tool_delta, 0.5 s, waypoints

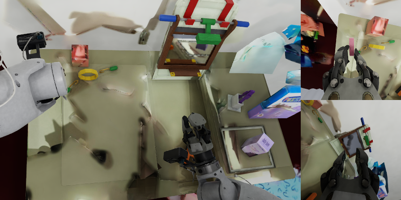R 303 716 253, -38 -13 92, 41 -91 4, 31. L -130 764 376, -9 85 52, 95 -9 31, 14. Camera 866, 22 90 37, 97 -24 0

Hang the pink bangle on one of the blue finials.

R499500500501500499499 L486566463474487497486
